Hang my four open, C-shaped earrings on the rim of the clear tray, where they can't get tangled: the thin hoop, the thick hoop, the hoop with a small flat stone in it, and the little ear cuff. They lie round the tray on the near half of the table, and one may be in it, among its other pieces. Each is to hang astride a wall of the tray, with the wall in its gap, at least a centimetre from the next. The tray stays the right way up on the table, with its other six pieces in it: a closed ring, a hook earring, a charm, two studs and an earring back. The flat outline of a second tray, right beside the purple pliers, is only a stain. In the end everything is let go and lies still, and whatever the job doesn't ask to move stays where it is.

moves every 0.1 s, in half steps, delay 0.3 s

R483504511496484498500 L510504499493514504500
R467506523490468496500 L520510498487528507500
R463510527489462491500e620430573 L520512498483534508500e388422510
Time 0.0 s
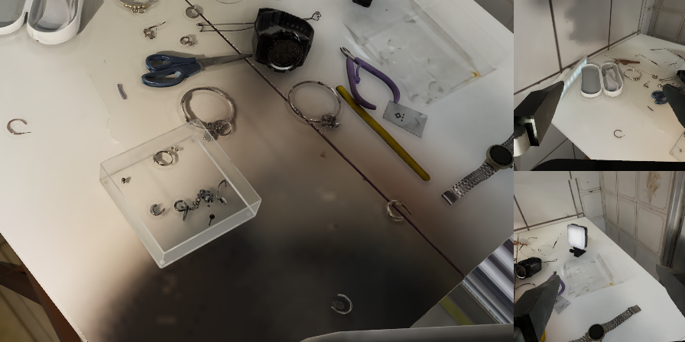C555 R621624373466530589593498537089e651630224 L455622351514522596599495487088e458630199

R458510523489464491500e619412572 L521516496481534507500e382406516
R450522509486464488500 L526522495480534511500
R448520503486464488500 L528522495481534509500
R445516497488466487500e573410577 L533520496481534509500e413410545
R444516493488468484500e569398578 L534520498481532512500e415400550
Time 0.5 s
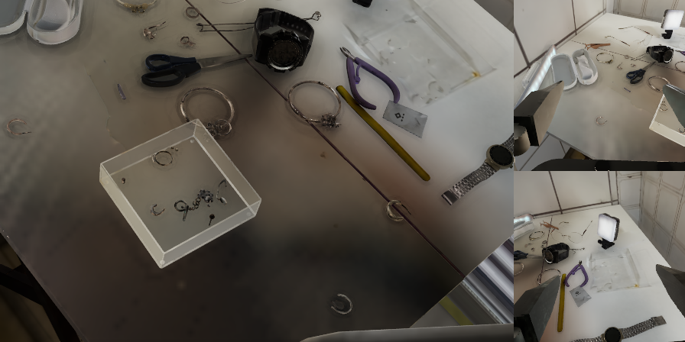C555 R608626378440541569575499566089e671615240 L462624350542538582590497456088e436613205

R440524483486470480500 L538526494481532515500
R437522477486470483500 L538524494483532514500
R437516472488472481500e534400581 L540524495481530515500
R441518470488474479500e528388584 L538520497484530518500e450402578
R441520462488474476500 L540520495484530518500e460400583
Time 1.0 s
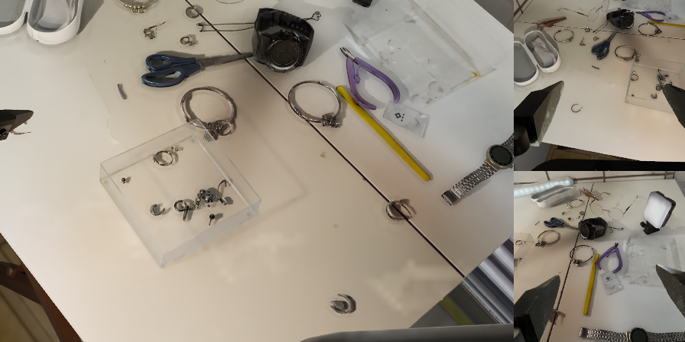C555 R595629375431554548556499583089e684596258 L471629349557554562575497434088e419594218

R442520456488474476500 L538522494484528518500
R444516454489476474500 L536520494485528522500
R450516451491478473500 L534518495487528524500
R468510467495484483500 L521510496493516513500
R477508470496488484500 L516512496493512510500
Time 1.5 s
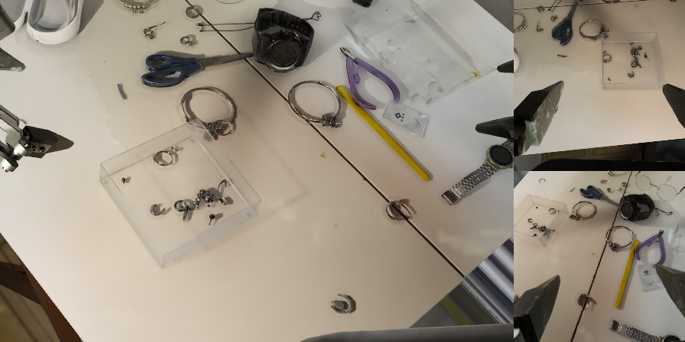C555 R581633367435571527538499593089e688573277 L481633349559571538556498417088e410572237

R477508467495490483500 L517514495491514514500
R474506464495488483500 L518510496493516515500
R485506478497490489500 L510506496494510508500
R491504481499494490500e478440524 L506504497496508507500
R492504480499494490500e474430522 L506504500497508508500
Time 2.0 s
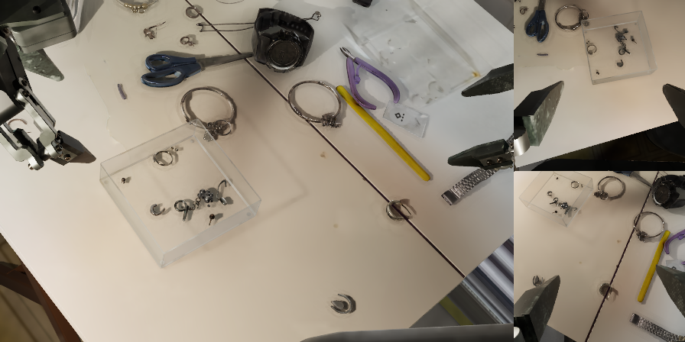C555 R573635358444581516527499596089e684556289 L486635349554581525543499410088e410557252

R496504482499494487500 L507504499497508508500
R496502484499496490500 L504504499496506507500e512462524
R495502486499496493500 L504504499496504507500e514458523
R493502484499496493500e467438515 L501502501498504507500
R495502486497496491500e460424516 L503502500498506507500
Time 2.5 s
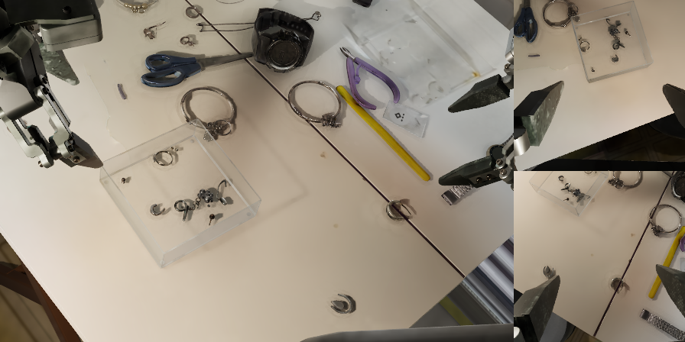C555 R571635354450586512523499597089e678543295 L488635348550585518537498407088e412550260

R503504489499496490500 L503502500500504506500
R502502496
Re492484500 Le506484503
Re492486500 Le506484503
hold
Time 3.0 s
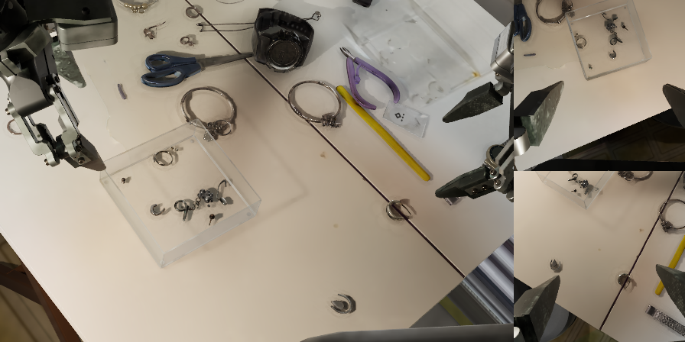C555 R570636351454588510520499598089e673533298 L488636349546587516534499406088e414544264

hold
hold
hold
hold
hold
hold
